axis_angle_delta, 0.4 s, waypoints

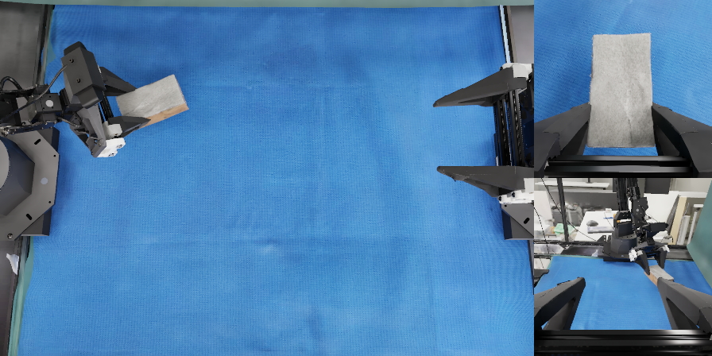R -2 -184 303, -2 100 -1, 100 2 4, 69. L 120 231 64, 30 -70 -65, -92 -38 -1, 46. Camera -164 16 811, 21 0 -98, 1 -100 0

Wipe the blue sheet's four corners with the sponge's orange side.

right position: 0.0 0.0 0.0
left position: 7.6 3.7 -4.1; rotation: 0.00 0.05 1.00 22.3; gripper: 3.5
